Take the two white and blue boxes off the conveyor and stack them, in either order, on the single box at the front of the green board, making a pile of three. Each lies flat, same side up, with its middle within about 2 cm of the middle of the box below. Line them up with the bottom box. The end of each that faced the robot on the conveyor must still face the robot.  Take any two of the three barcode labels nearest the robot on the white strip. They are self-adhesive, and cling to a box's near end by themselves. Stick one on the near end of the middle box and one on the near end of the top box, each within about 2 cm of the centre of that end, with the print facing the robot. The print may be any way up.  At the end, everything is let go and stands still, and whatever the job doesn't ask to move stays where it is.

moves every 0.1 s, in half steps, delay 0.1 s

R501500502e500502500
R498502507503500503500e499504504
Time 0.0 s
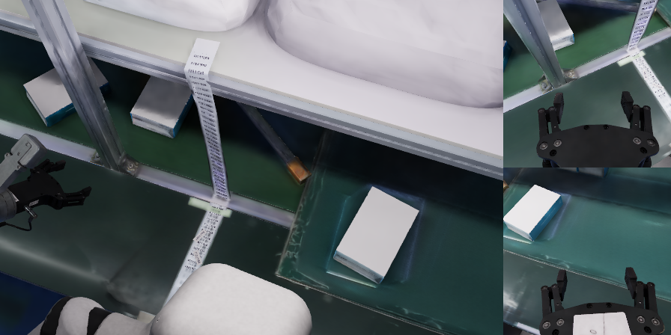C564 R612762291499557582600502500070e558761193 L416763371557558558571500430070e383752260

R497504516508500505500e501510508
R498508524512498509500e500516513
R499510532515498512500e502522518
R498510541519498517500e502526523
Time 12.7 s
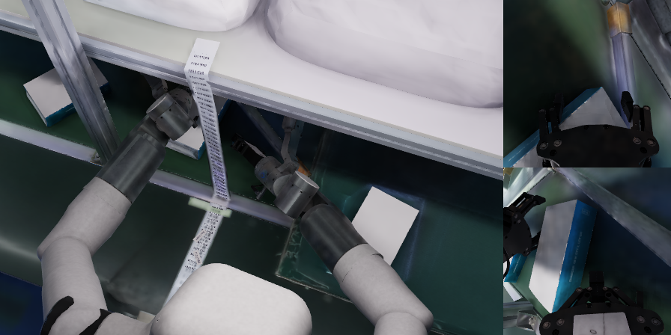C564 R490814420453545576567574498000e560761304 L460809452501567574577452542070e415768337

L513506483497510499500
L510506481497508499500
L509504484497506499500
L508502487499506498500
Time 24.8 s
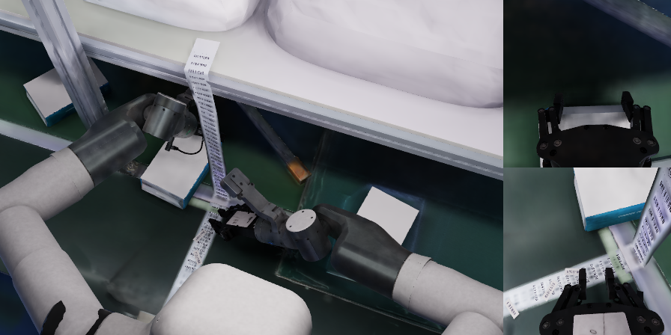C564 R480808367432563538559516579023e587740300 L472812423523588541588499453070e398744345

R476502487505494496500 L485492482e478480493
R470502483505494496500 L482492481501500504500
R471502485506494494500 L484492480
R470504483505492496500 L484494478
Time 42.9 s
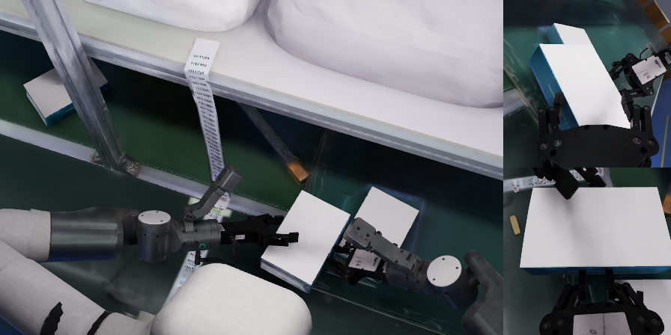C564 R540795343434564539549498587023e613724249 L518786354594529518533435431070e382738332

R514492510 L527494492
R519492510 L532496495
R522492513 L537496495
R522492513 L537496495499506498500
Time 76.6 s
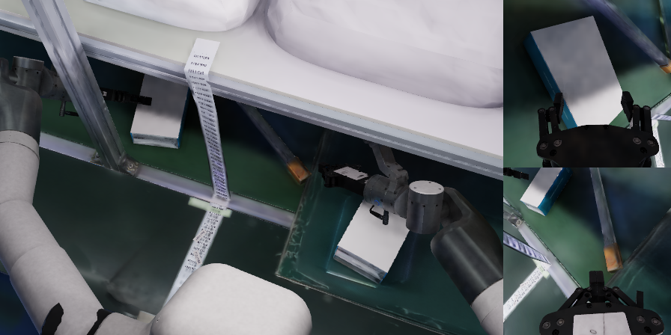C564 R534787388440555558580541544000e605732279 L436801437573564523566441453070e398739347

hold
hold
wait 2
R492502507497504503500 L489500498
R482502515495506504500 L477498495499496503500
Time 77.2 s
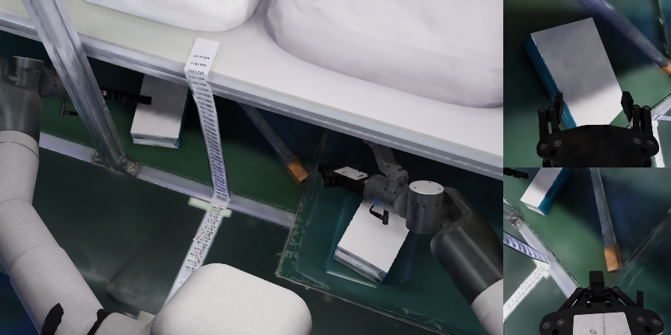C564 R534788389440554559580542542000e605732279 L436800437574563523565441452070e397739346

R476504517495506504500 L466500495499494504500
R476504517498506505500 L469500492499496503500
R476504517498506505500 L471502491499496503500
R476506517495506504500 L471500491498494501500
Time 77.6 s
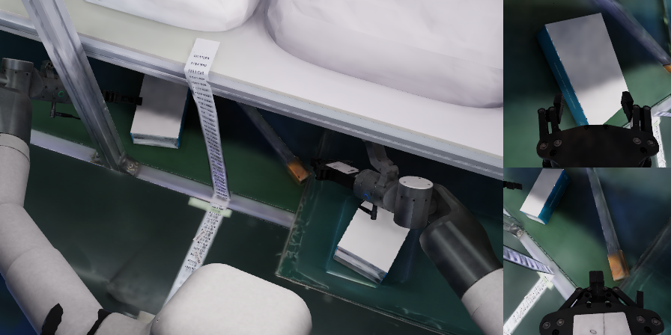C564 R530788392441554560581546537000e603734283 L429800436571565526569443455070e394738344

R484502510 L481500494
R484504510499502503500 L481502494501496502500
R482508515498506505500 L476500494
R476510515496508506500 L469502490499496503500
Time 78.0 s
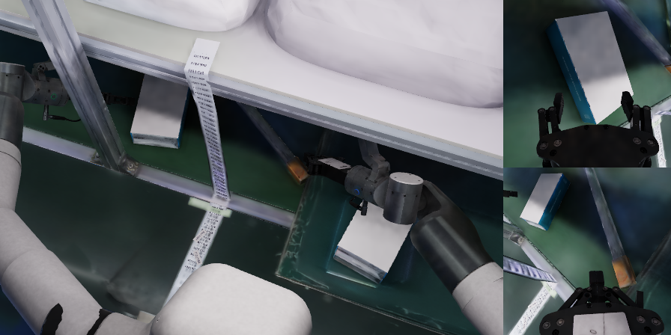C564 R526789395442554561581549533000e600736286 L425800435570565528570443457070e391738342

R476510515495508504500 L470502494499494503500
R476508515496506506500 L469500492499494503500
R476506515496506506500 L471500491
R486506509497504503500 L481502494
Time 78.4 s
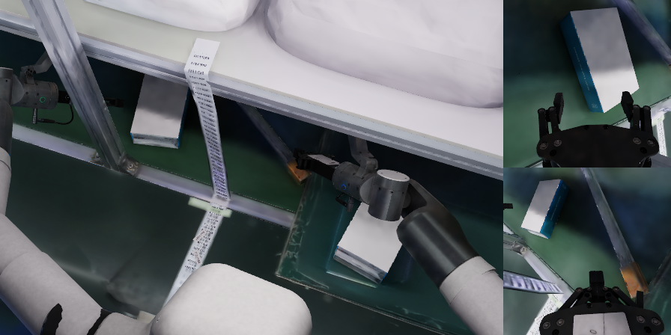C564 R522791399444554563581553527000e597738289 L419799434569566530572443460070e388737339

R484506510497504503500 L481502494499496503500
R483512512496508506500 L475502494499494504500e484488486
R477514513496508506500 L469500492499494503500
R477514513496508506500 L469502492499496503500
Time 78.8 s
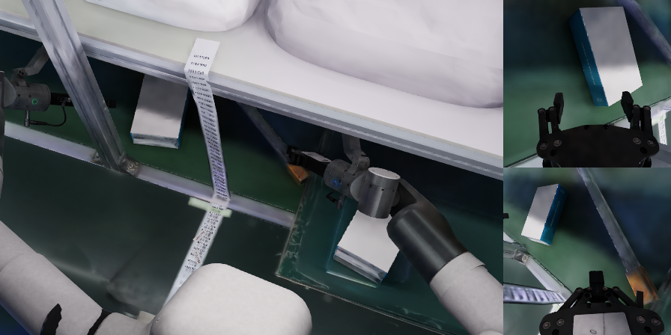C564 R518793401445554564580556521000e594740292 L414799433566567532574444463070e386735338

R478512514496510506500 L469500492501496502500
R477514513494510506500 L469502492499496503500
R480512509495506504500 L474502492499496503500
R481512511497506503500 L476502492499494503500
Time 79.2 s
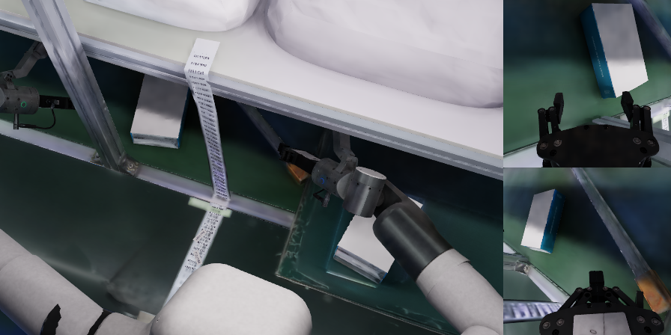C564 R514796404447554566579560514000e591743295 L409799431565568534576445465070e383734335

R481512513496508506500 L474502488499494504500
R476516511494508506500 L474500486499494503500
R481514511496508506500 L476500487
R479514512496506506500 L477502483499496503500
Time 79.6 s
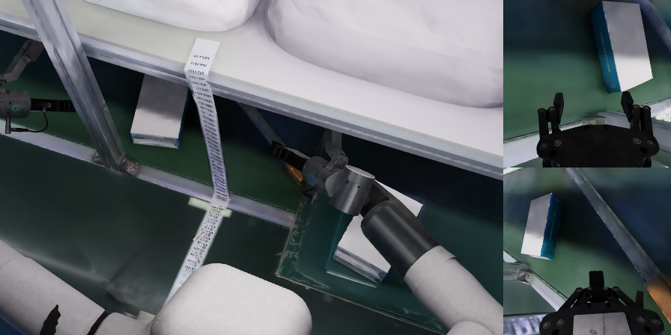C564 R510798407449554567577563507000e587746297 L404798429562569536578446468070e380732332

R481516511496508506500 L476504481499494504500
R484512508497506503500 L481504483
R483512506497506503500 L488504479508512505500
R483512512496508506500 L491502476517524507500
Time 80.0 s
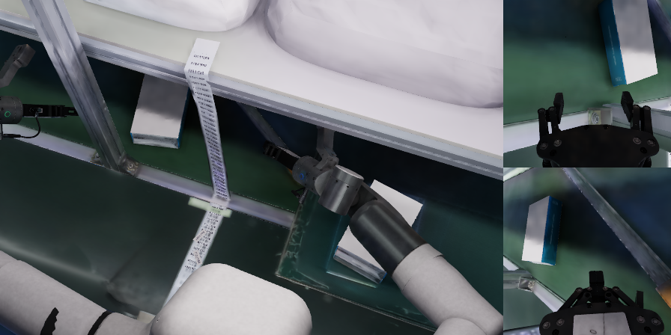C564 R507801409451554569575566502000e583749299 L401798427561569538579449466070e377730329

R479516512496506506500 L489506470516528509500
R481516511496508506500 L494506470516528509500
R479516512496508506500 L495506470518526508500
R477516513496508506500 L499508467516524509500
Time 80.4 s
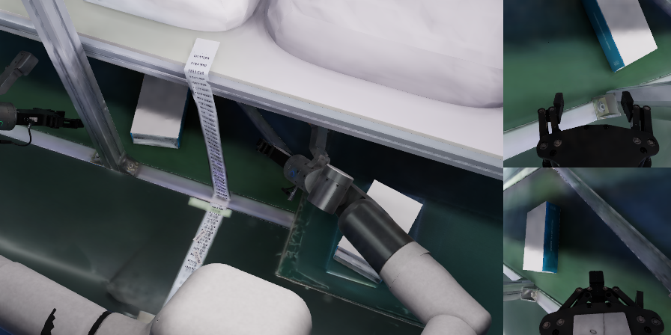C564 R503804411453554569572569495000e578751301 L400798421565568535572460444070e376728326

R484510508495506504500 L499508473509518507500
R484510508495506504500 L501508474508518505500
R481512513496508506500 L504506471513522506500
R482512509498506505500 L501506474508516505500
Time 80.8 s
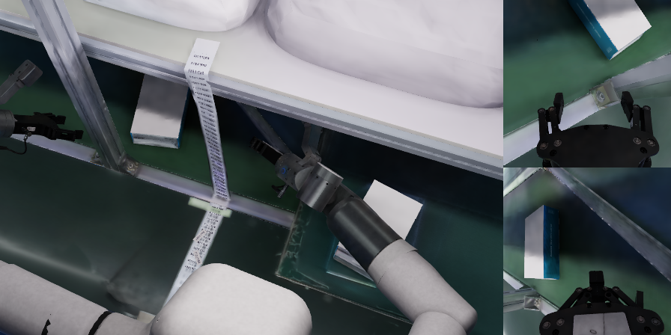C564 R499806414455555570569571489000e574753303 L400798416566567532565469430070e374725324

R484514508497506503500 L501506474508516505500
R483514512495508504500 L504506471513522508500
R482510509498506505500 L503508473511518507500
R489506504 L504508475510518505500
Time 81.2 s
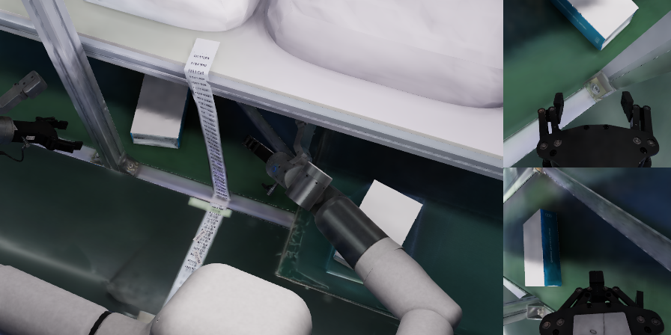C564 R496808416456555571566573484000e569755304 L401799412568568529556478420070e373723322

R496506501498502501500 L505506473511520507500
L508506469513522508500
L508506469515524507500
L506508475508518505500
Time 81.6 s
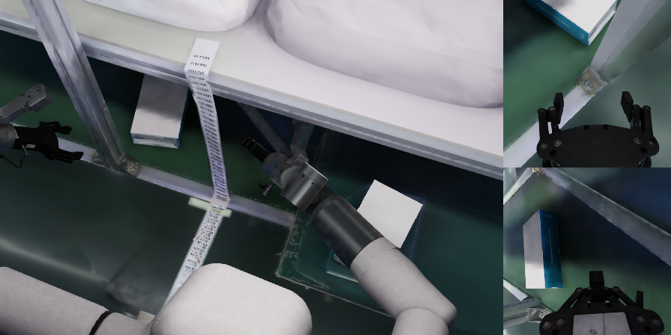C564 R496809416457556571566573483000e568755305 L403799407569567526543490410070e372720320

L508508476503504503500
L512508474503496501500
L514510467501496502500
L514508467501496502500
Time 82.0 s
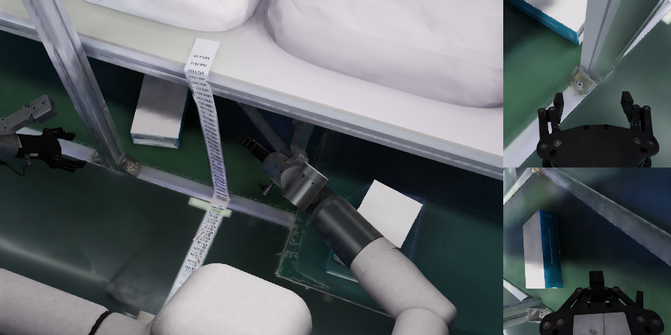C564 R496809416457556571566573483000e568755305 L405800403568568529544494410070e371715317

L514506469503494501500
L509506478
L513508476498494501500
L518508479497486499500
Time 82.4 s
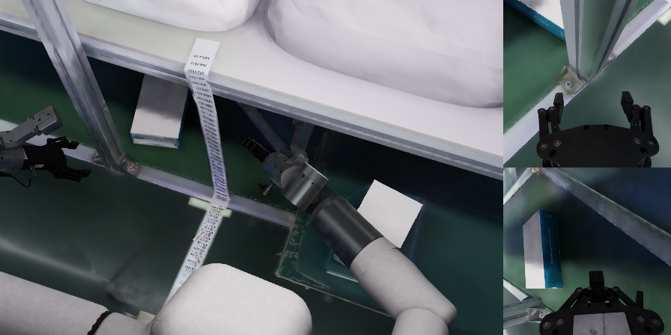C564 R496809416457556571566573483000e568755305 L408800399566567533549496413070e370709314

L520508474495484498500
L520508472495484498500
L513506478497490499500
L513508478497490499500
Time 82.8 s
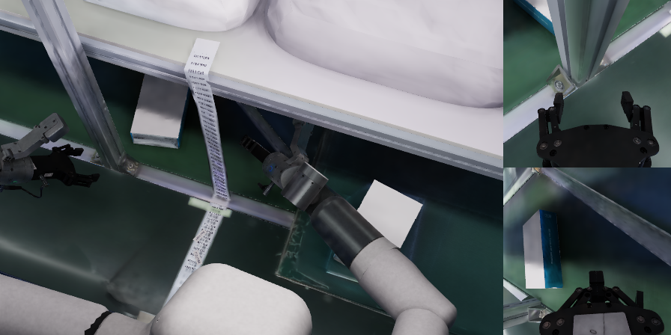C564 R496809416457556571566573483000e568755305 L411801395563567539558493419070e370703311

L519506481497484499500
L523508475497484499500
L523508475497484499500
L514506480497490499500
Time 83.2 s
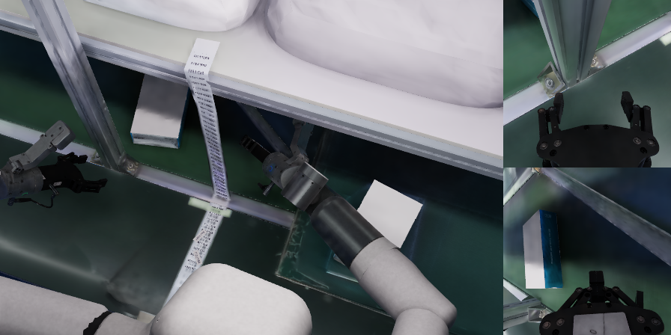C564 R496809416457556571566573483000e568755305 L415802392558567547568492427070e370700309

L517506481497490497500
L519506482497484497500
L525508476497484497500
L523506477497484499500
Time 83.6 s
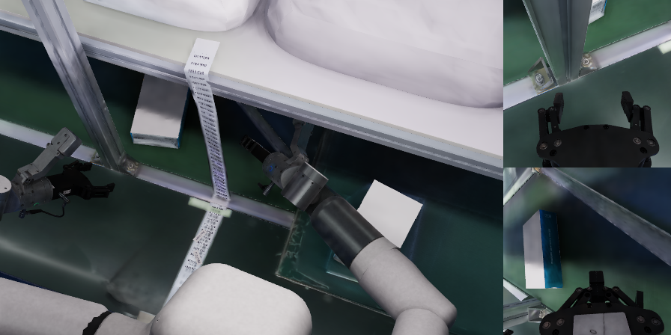C564 R496809416457556571566573483000e568755305 L418803389554566551575490434070e370697307

L517504481497490499500
L520504484499488498500
L521504488499482498500
L530504483496482495500
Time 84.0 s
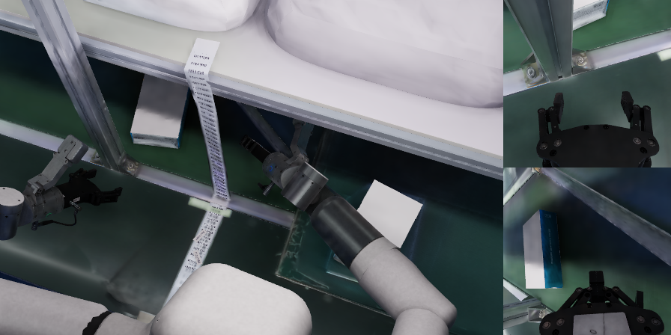C564 R496809416457556571566573483000e568755305 L422804386549566557582489443070e371696306

L522502490499488496500
L523504492498488501500
L526506495494482502500
L536502493494484500500
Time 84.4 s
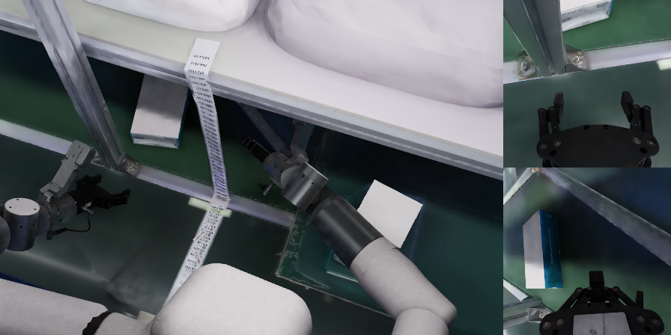C564 R496809416457556571566573483000e568755305 L426805385541568561588488454070e370697306

L536500500494484502500
L536502504493482505500
L538500505493484505500
L531498504496490501500
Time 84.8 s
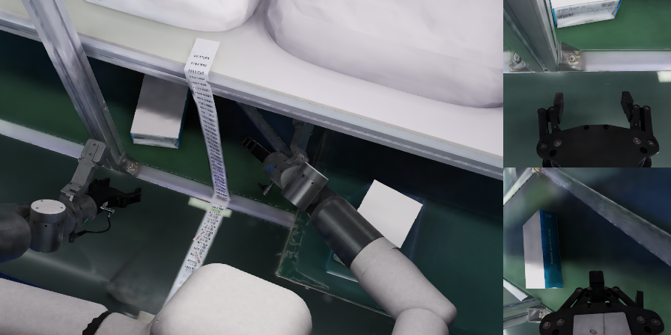C564 R496809416457556571566573483000e568755305 L431806385529573562594490468070e370701308

L531498508496490501500
L527500511493486505500
L537498514494486502500
L534498513496488501500
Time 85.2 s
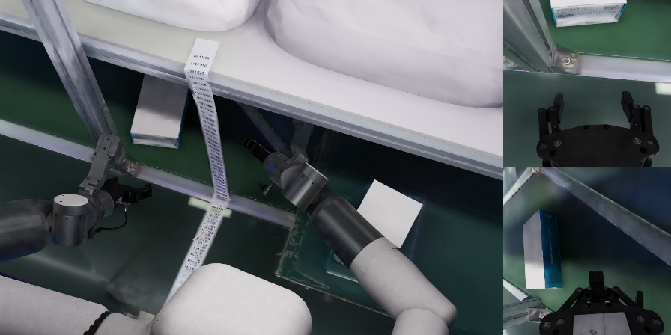C564 R496809416457556571566573483000e568755305 L435806387520576562597492478070e370707312

L531498510495488504500
L527498511495488504500
L530498513496490501500
L525498510496492501500
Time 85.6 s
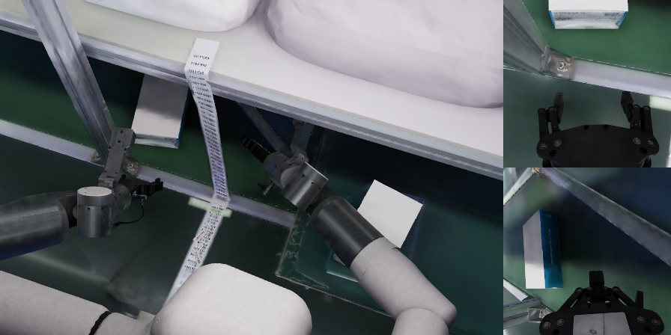C564 R496809416457556571566573483000e568755305 L440806389511579560599495488070e371715317

L521498512496492501500
L519500510498492501500
L516500509498494501500
L513500508498494501500
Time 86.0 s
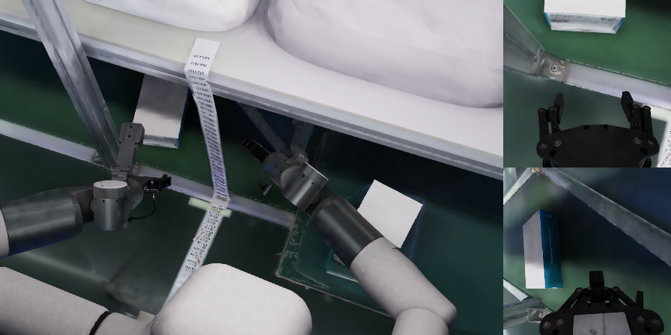C564 R496809416457556571566573483000e568755305 L443806391507581559600496493070e372721321

L512500509499494503500
L513500506498494501500
L513500506498494501500
L511500507
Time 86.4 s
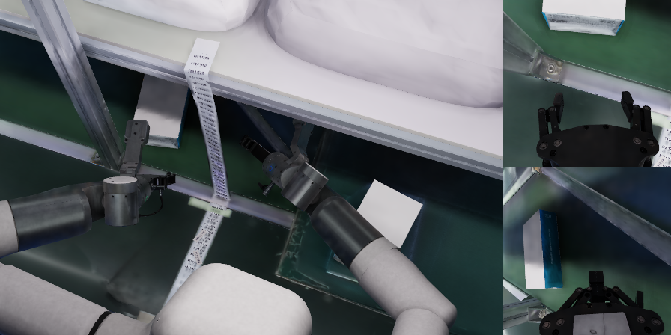C564 R496809416457556571566573483000e568755305 L444806392502582558600498498070e374725323

L511500507498496501500
L508502505
L511500507498496501500
L506500504
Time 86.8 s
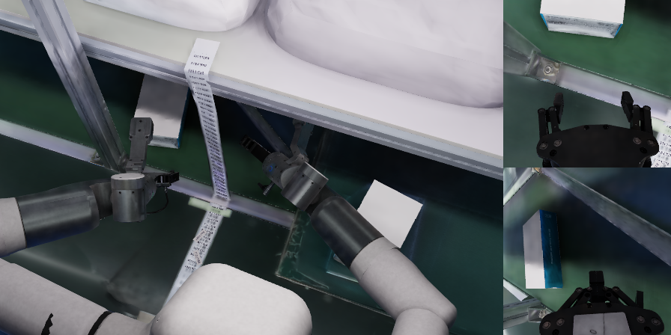C564 R496809416457556571566573483000e568755305 L446806392500583556600499501070e375728326

L508500505500498500500
L506502504498496501500
L508500504
L508498505500496500500
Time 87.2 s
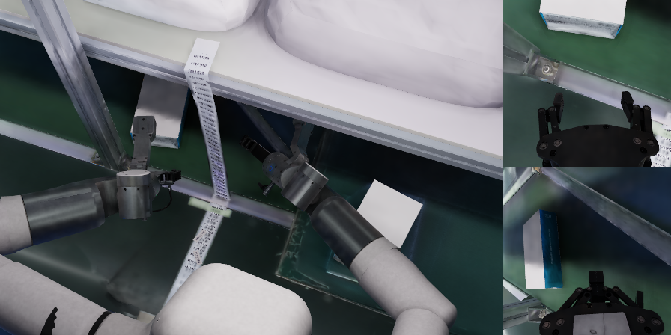C564 R496809416457556571566573483000e568755305 L447806393498583556600500503070e377730327

L506500504
L508502505498496501500
L506502504
L510500505498498501500
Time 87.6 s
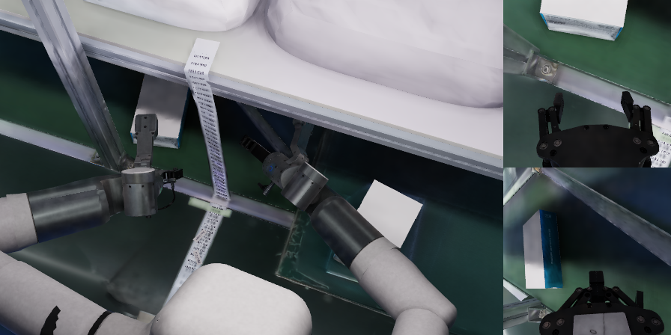C564 R496809416457556571566573483000e568755305 L448806394496583555600501506070e378732329

L505500502
L503500503
hold
hold
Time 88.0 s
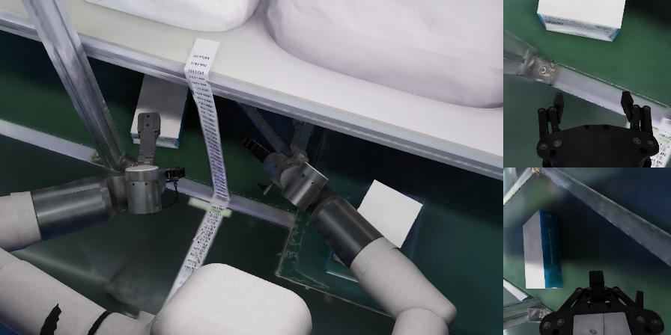C564 R496809416457556571566573483000e568755305 L448806394495584554600501507070e380735330

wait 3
L512494521504496494500e506510504
L533476573516484479500e521532516
L547456630528470465500e538558523
L544448656531458455500e551574524
L524452651527454450500e555578518
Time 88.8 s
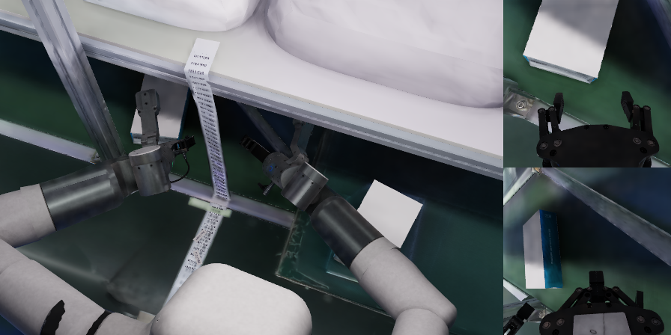C564 R496809416457556571566573483000e568755305 L456798417501573568594476524070e385743333

L501468621520458456500e550568510
L487488575511470473500e535546502
L492500526502486489500e515520501
L498502505
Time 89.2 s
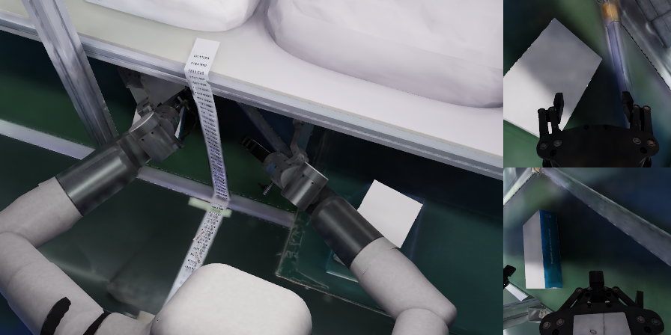C564 R496809416457556571566573483000e568755305 L456794434501566575580454539070e393753335

hold
hold
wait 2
L495498508503498501500e503502501
L484490533506492500500e515510507
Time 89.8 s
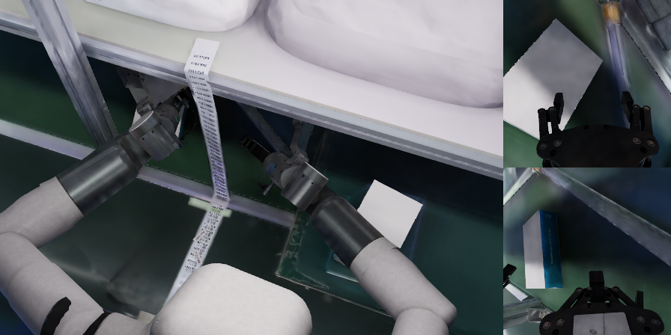C564 R496809416457556571566573483000e568755305 L456794435500566575580454539070e395754336

L468482565511482500500e533522514
L454480585513476502500e549530518
L445490588511470502500e561534521
L438502582509468501500e569532522
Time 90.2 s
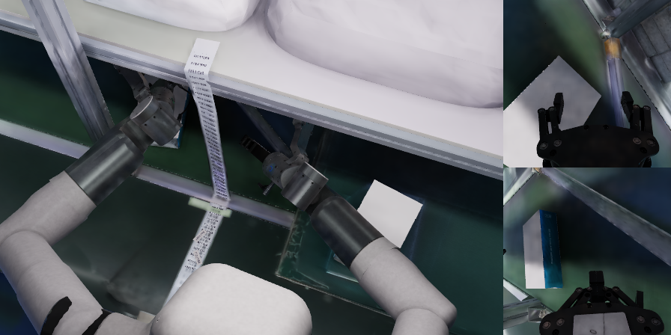C564 R496809416457556571566573483000e568755305 L447790450486559580574452548070e403758338

L440518568505468502500e576530522
L444536552499470504500e577526519
L460550531493474505500e574520516
L474552516491480503500e566514512
